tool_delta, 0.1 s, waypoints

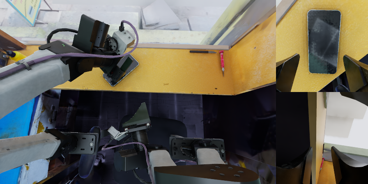R 10 530 57, -20 21 96, -6 -98 20, 37. L -97 493 225, 39 83 40, 67 4 -74, 87. Camera 557, -2 97 22, 100 2 0

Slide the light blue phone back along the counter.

R500500500500500500501 L504498477500499502500
